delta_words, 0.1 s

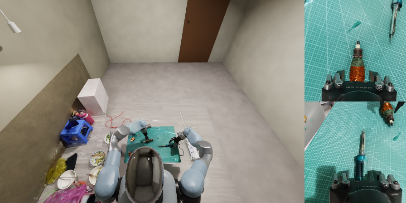R 179 1342 514, -61 77 -17, -21 5 98, 57. L -77 1333 568, 19 96 -19, 27 -24 -93, 61. Camera 1360, -2 75 67, 100 2 0

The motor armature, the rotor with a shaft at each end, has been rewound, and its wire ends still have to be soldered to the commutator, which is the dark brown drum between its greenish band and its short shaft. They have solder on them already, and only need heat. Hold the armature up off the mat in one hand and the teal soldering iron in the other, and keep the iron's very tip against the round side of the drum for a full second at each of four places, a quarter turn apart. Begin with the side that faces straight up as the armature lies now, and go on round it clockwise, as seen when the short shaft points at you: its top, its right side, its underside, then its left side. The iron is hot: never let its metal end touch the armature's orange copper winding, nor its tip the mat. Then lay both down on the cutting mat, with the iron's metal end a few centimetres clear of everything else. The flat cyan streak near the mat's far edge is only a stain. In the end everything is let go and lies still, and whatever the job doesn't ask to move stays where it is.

R right 4 up 9 away 1 tipaway 0 open 1 L left 1 up 9 away 1 open 1
